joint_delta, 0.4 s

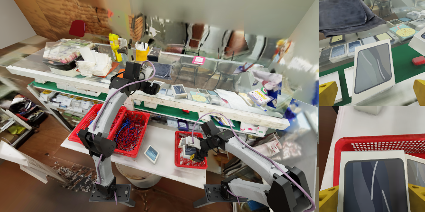R joints 24 69 46 -50 -30 -56, 184 -137 131, 3 56 -83, 100 -9 -2, 66. L joints -21 111 129 -54 11 8, 473 95 382, 68 -47 -56, -57 -82 0, 87. Camera -111 41 858, 66 1 -75, 0 -100 0

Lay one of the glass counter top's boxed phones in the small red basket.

R497497507499491494486 L500500500500500500499
